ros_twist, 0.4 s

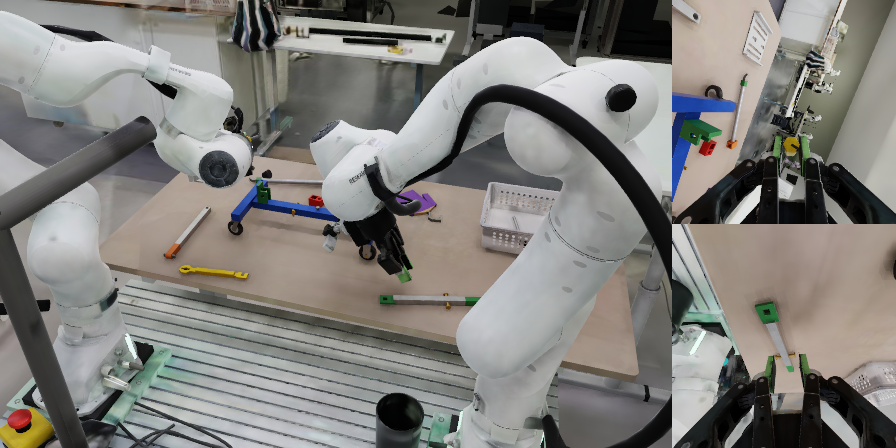R 235 -182 71, 8 -46 -88, 99 14 1, 30. L 411 242 221, 90 31 -30, 20 32 92, 19. Camera -731 -326 829, 80 24 -55, 29 -96 0

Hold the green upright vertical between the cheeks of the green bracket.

right_twist: {linear: {x: -0.019, y: -0.022, z: -0.014}, angular: {x: -0.05, y: 0.01, z: 0.18}}
right_gripper: {position: 0.030}
left_twist: {linear: {x: 0.000, y: 0.000, z: 0.000}, angular: {x: 0.00, y: 0.00, z: 0.00}}
left_gripper: {position: 0.000}
